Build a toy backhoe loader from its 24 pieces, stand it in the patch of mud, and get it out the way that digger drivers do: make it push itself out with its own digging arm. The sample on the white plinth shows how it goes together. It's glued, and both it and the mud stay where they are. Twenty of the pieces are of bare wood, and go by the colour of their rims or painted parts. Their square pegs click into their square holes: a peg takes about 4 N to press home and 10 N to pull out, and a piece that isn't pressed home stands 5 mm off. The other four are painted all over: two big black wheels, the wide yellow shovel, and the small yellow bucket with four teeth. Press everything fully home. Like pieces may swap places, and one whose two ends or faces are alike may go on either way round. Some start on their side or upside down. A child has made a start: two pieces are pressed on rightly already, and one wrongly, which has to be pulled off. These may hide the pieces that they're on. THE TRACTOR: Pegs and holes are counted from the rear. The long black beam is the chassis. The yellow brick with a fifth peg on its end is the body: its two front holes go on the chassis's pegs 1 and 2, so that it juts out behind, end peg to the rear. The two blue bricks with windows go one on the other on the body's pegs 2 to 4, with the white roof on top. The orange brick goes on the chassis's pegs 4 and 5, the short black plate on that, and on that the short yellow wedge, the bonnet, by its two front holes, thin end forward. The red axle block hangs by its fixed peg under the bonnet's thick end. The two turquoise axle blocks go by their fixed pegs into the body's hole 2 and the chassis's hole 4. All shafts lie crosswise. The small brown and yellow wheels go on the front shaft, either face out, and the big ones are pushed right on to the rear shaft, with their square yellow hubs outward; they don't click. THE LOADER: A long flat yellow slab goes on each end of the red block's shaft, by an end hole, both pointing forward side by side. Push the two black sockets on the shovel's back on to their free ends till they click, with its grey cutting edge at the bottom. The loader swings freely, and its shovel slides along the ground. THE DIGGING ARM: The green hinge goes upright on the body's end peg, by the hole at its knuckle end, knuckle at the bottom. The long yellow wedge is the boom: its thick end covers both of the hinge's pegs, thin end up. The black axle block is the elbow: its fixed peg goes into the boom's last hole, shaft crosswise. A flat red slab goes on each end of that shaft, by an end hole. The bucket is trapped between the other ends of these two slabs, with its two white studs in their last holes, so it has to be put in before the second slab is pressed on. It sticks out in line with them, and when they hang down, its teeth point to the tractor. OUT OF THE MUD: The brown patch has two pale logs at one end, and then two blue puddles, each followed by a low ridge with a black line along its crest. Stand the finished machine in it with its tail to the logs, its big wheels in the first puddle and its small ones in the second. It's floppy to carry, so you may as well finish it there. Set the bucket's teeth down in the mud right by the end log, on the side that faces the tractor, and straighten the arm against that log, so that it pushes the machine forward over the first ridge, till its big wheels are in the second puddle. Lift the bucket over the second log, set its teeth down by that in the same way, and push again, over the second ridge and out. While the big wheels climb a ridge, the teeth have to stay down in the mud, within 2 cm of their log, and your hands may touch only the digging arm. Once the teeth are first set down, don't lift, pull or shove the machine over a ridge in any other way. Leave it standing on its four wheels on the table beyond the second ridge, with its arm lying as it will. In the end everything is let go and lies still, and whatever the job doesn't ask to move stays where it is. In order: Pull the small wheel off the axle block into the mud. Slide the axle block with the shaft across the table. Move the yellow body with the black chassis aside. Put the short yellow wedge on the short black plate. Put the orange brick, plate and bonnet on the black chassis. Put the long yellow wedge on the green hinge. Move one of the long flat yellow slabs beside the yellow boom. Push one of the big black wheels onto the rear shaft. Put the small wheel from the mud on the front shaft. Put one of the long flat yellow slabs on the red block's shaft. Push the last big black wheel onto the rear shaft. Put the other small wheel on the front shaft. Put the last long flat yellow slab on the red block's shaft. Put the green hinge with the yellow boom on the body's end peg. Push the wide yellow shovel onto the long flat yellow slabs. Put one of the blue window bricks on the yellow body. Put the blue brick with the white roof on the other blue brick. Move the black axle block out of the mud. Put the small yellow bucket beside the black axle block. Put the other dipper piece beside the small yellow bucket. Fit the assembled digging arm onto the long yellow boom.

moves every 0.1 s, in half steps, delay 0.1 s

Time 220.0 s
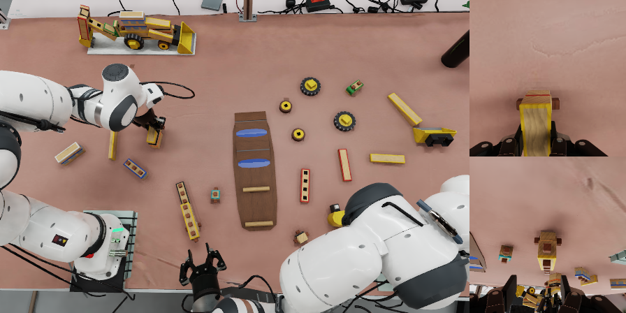C572 R465738249474560575406502466056e570634251 L416750356500600497599500485032e386599285

L500504502
hold
hold
hold
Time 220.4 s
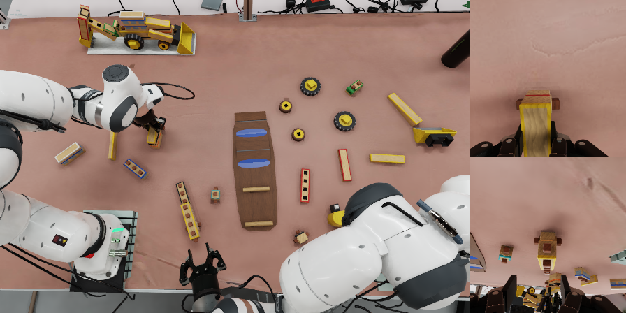C572 R465738249474560575406502466056e570634251 L416751356500600497599500485032e386599285

L500504500
L498510498
L498514496498500502490
L498518496
L496522494
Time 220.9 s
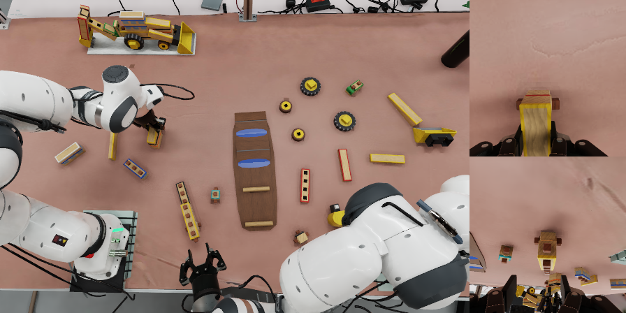C572 R465738249474560575406502466056e570634251 L416751356500600497599499485032e386599285

L496526492
L496530490
L494534488
L494536488494500502490
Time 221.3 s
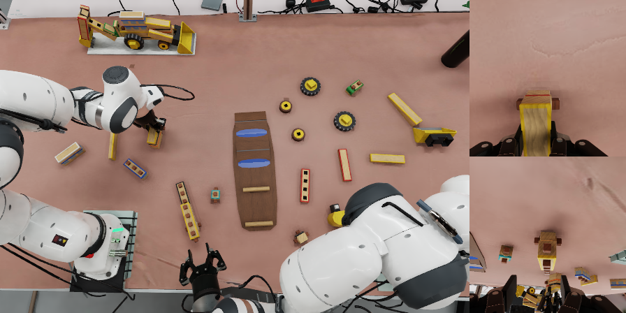C572 R465738249474560575406502466056e570634251 L416752356500600498599499485032e386600286

L494538486494500504490
L492540484494500504490
L492542484492500504490
L492542484492500504490
L492542484492500504490
L492542484492500504490
L492542484492500504490
L494534488494500504490
L496526492496500502490
L498520496
L498512500
L500510500498500502490
L500506502
L500506502
L500506502
L500506502
L500506502
L500506502
L500506502
L500506502
L500506502
L500506502
L500490502
L502474502
L518458516498510502490
L534444530500520500490
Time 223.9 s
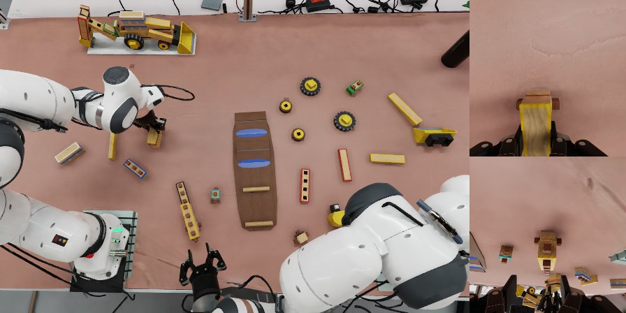C572 R465738249474560575406502466056e570634251 L416752357500600497599499484032e386600286

L554444547500532500490
L569450555500542500490
L564464545500536502490
L564478547500536502490
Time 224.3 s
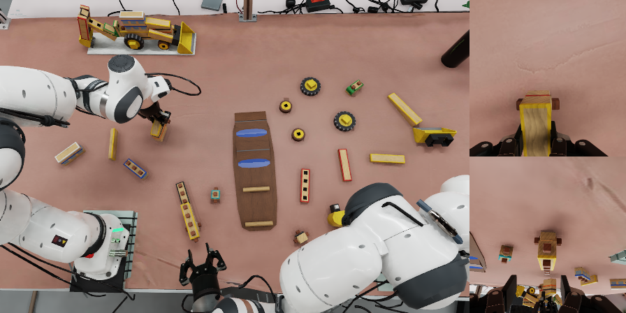C572 R465738249474560575406502466056e570634251 L421747362501600498596499473032e387600286

L556490545498536504490
L546494540498534504490
L536504534498526504490
L526512526500520504490
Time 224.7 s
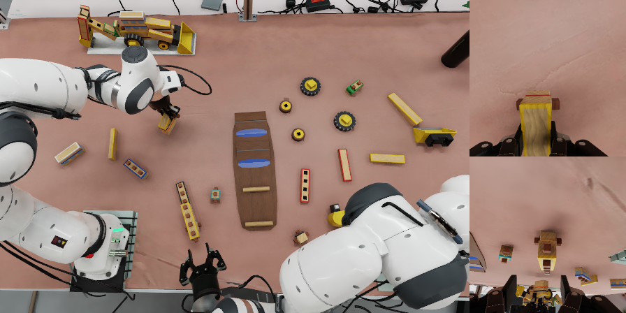C572 R465738249474560575406502466056e570634251 L431746369501600498590498456032e390602291

L520514520500516504490
L516510516500514504490
L512506514502510502490
L510504512502508502490
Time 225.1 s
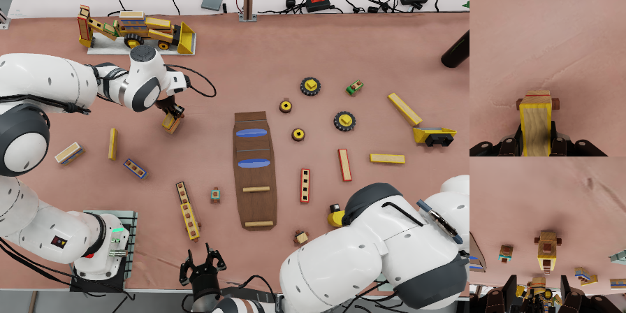C572 R465738249474560575406502466056e570634251 L433750371500600497587498451032e393605296

L506502510502506502490
L506500508504506502490
L506498508504506500490
L506498508504506500490
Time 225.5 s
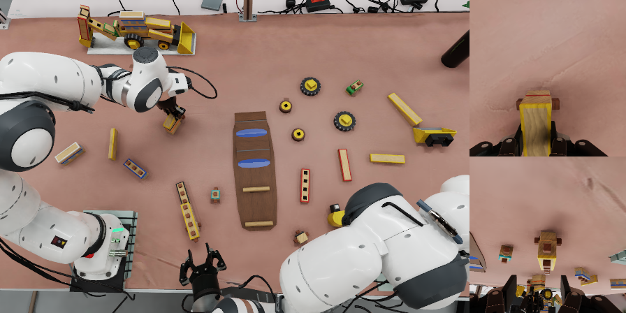C572 R465738249474560575406502466056e570634251 L434752371500600496587498450032e393606298

L504498508504504500490
L504498508
L504498508
L504498506
L504498506
L504498506
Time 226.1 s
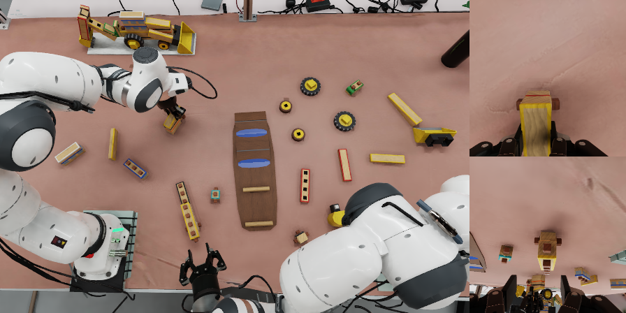C572 R465738249474560575406502466056e570634251 L434753372500600497586499450032e394606298

L502498502
hold
hold
hold
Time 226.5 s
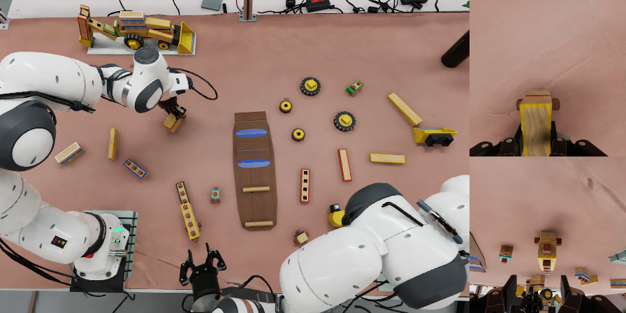C572 R465738249474560575406502466056e570634251 L434753372500600498586499448032e394606298

hold
hold
L500500500
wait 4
L500498500500500502514
L500496500500500502512
L500496500500500500512
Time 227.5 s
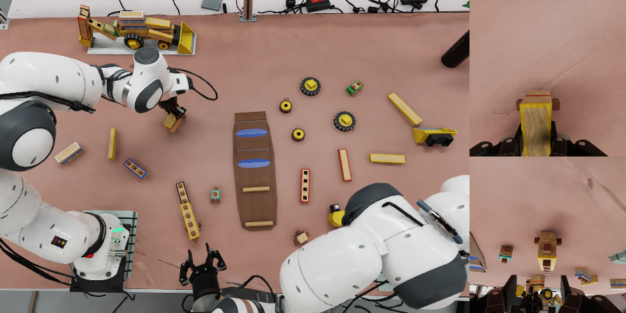C572 R465738249474560575406502466056e570634251 L434753372499600498585500448034e394606298

L500496500500498500508
L500486500
L500478500
L500456500
L498436498
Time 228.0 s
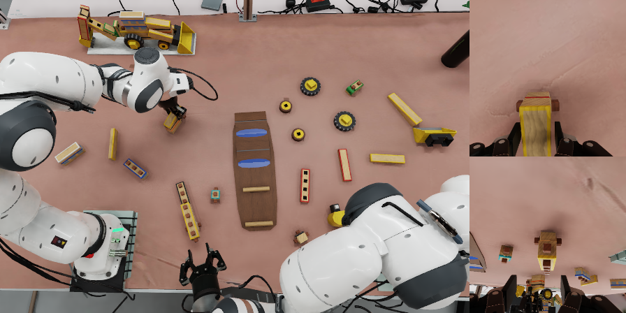C572 R465738249474560575406502466056e570634251 L435752373500600499585500448044e394606298

L496422496
L492414490
L490432484500498498500
L488454478504498496500
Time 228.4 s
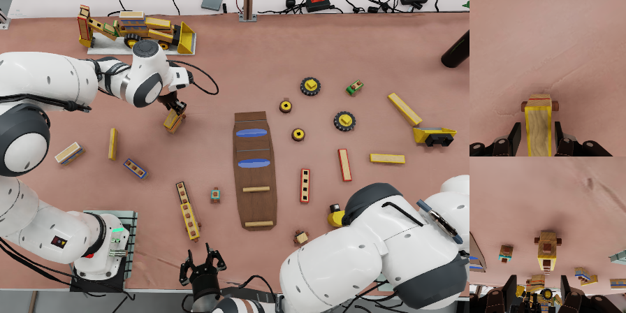C572 R465738249474560575406502466056e570634251 L435747375499600499585500448044e393605296

L486480472510498492500
L484496464514498488500
L482502462518498486509
L480500460518498486509
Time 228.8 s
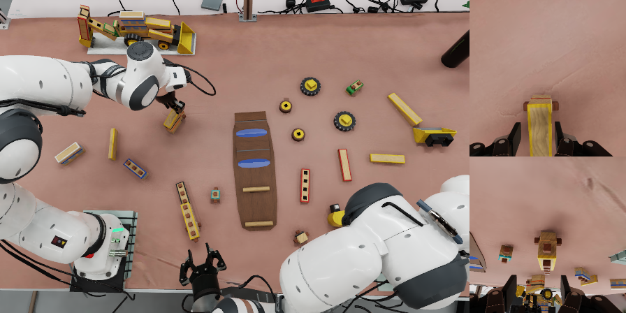C572 R465738249474560575406502466056e570634251 L435744375503600506585501448044e391603292

L480494462518498486509
L480490466516498488500
L482488468516498488500
L482486472512498490500
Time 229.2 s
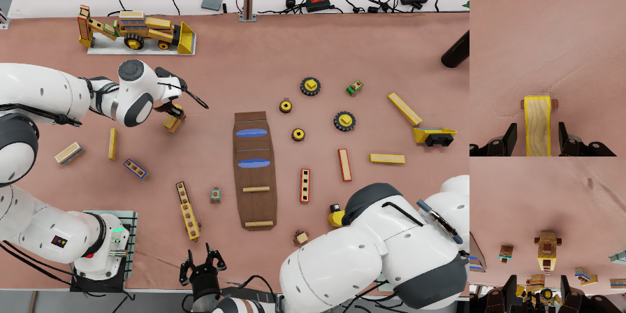C572 R465738249474560575406502466056e570634251 L434747372508598515585501448053e390602290

L484484474510498490500
L484482478508498494500
L484480482506498496500
L484478484
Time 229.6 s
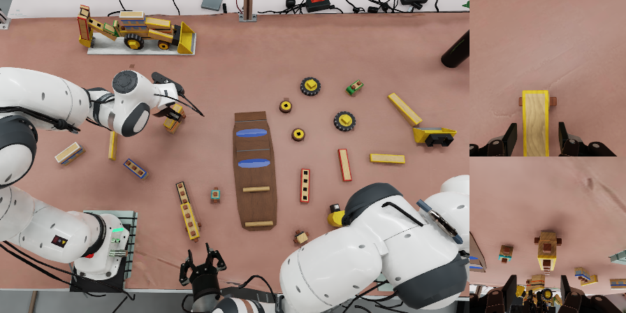C572 R465738249474560575406502466056e570634251 L434748370512597520586500448053e390602290

L486478486
L486478486
L486478486
L486480488
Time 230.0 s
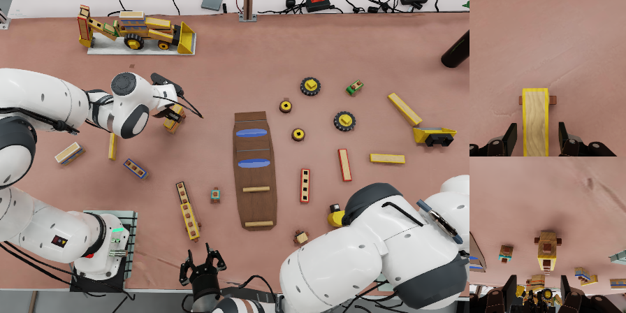C572 R465738249474560575406502466056e570634251 L433748370513597521586500449053e389601289

L490484490
L494490494
L496498498
hold
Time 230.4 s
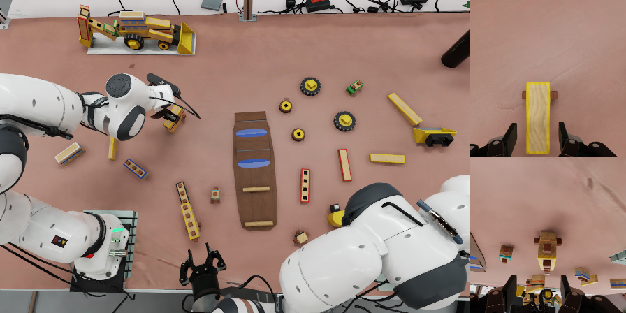C572 R465738249474560575406502466056e570634251 L432745368513597523586500450053e388600285

L502506502
L502506502
L504506502
L504506502
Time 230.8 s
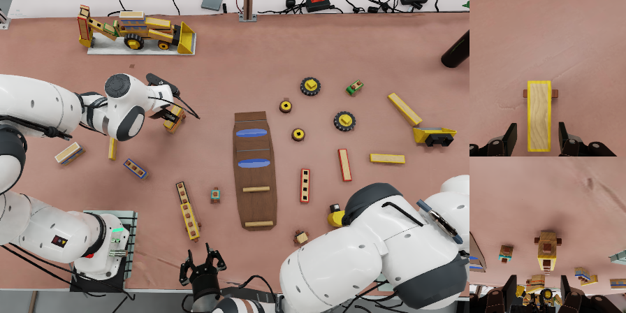C572 R465738249474560575406502466056e570634251 L431745368513597522586500449053e388600285

L504504504
L504504504
L504504506
L504504506
L504504506
L504504504
L502506502
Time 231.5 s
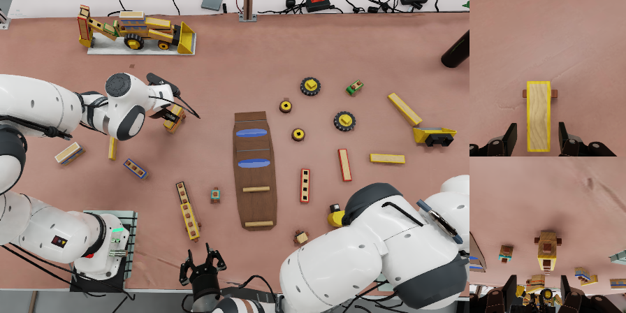C572 R465738249474560575406502466056e570634251 L432745368513597522586500449053e388600285

L502506502
L500504502
hold
hold
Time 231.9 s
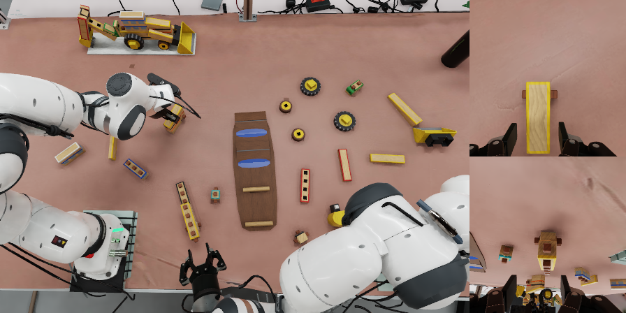C572 R465738249474560575406502466056e570634251 L432746368513597522586500449053e388600286

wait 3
L500506500
L502514502
L504530506
L506544512
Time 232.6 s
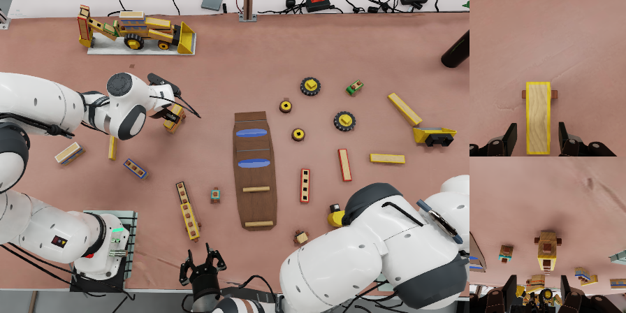C572 R465738249474560575406502466056e570634251 L432746368513597521586500449053e389600287

L508552514
L510554516
L510548514
L510538514
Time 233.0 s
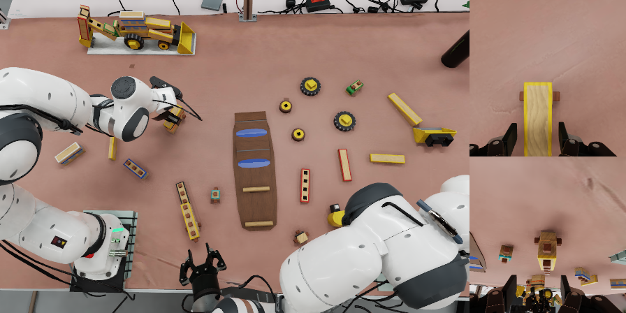C572 R465738249474560575406502466056e570634251 L432753369513597521586500450053e391603292

L510528512
L508522510
L508514508
L506514506
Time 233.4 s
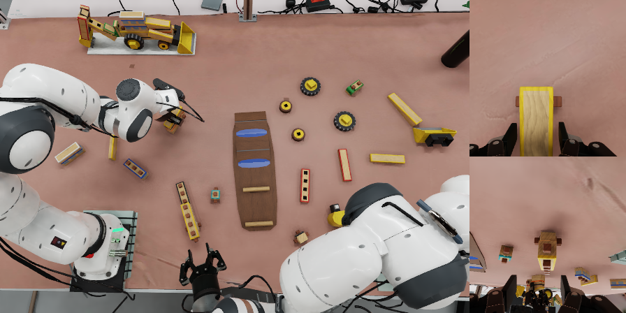C572 R465738249474560575406502466056e570634251 L433757370512597521586500450053e393606297

L506514506
L506512506
L506512506
L506508504
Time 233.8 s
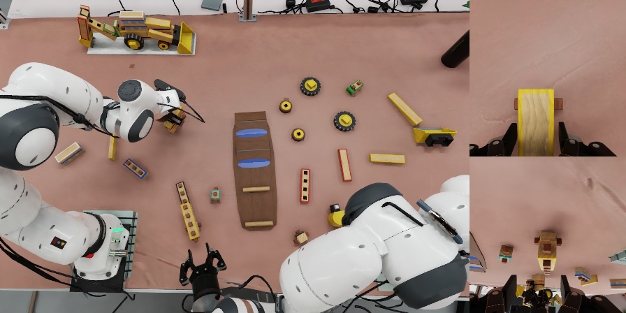C572 R465738249474560575406502466056e570634251 L433759371512597521586500450053e394607299

L504504504
L504502502
L504500502
hold
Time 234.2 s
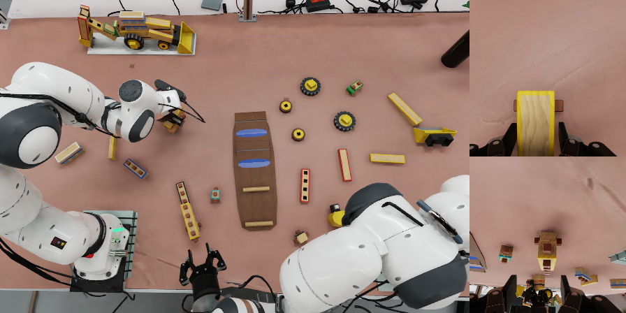C572 R465738249474560575406502466056e570634251 L433760371512597521586500449053e395607300

hold
hold
hold
hold
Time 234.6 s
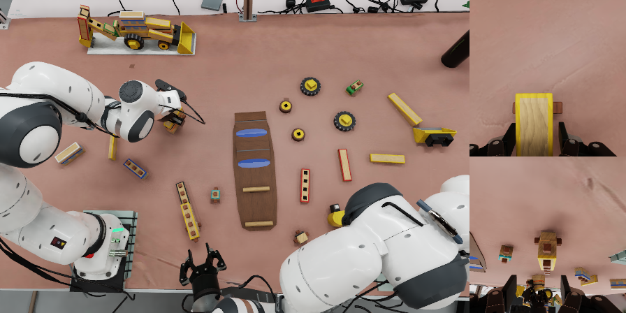C572 R465738249474560575406502466056e570634251 L434760372513597522586500449053e395608300

hold
L498500498500502500460
L498500498500502500460
L498500498500502500460
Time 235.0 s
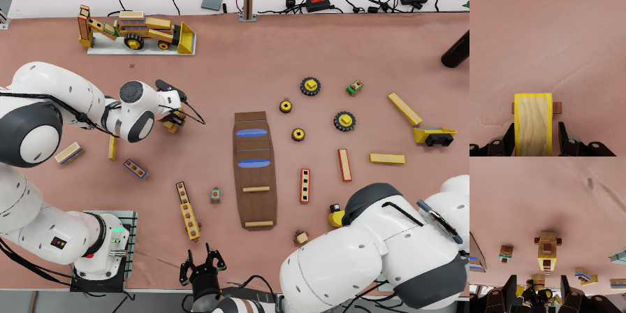C572 R465738249474560575406502466056e570634251 L434760372513597522586500449053e395608300

L498500498500500500463
L498500498500500500468
L498500498500500500468
L498500498500500500468
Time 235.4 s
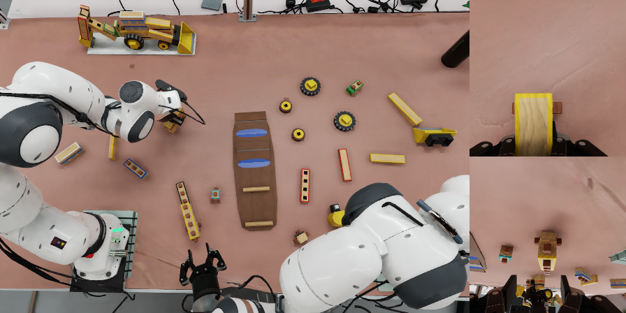C572 R465738249474560575406502466056e570634251 L434760372513597522586500449032e395608300

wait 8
L498482498
L498466498
L502456490498512502490
L506444482498522506490
L510446470496538510490
L510452464496546514490
L510454456496552514490
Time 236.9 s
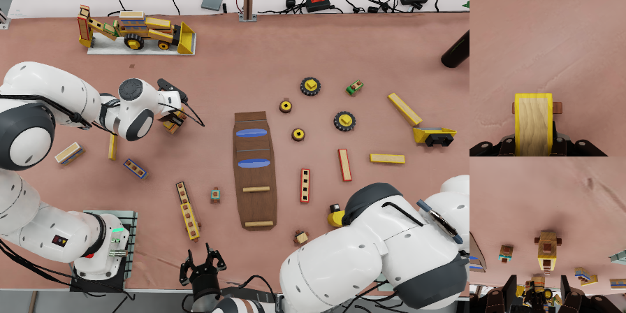C572 R465738249474560575406502466056e570634251 L435757370513597519580501440032e393606298

L510456454496554514490
L510452454496556512490
L510448454496556512490
L510446452496556510490
